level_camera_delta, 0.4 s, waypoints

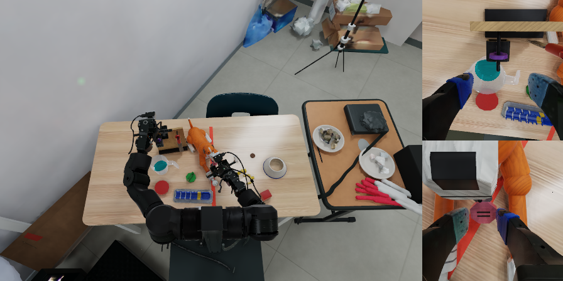R 2 1231 492, -38 67 64, 87 1 50, 27. L -274 1031 548, -5 97 26, 99 1 16, 55. Camera 1276, -1 89 46, 100 1 0

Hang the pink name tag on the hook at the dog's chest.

R497501502500500500473 L500500500500500500499
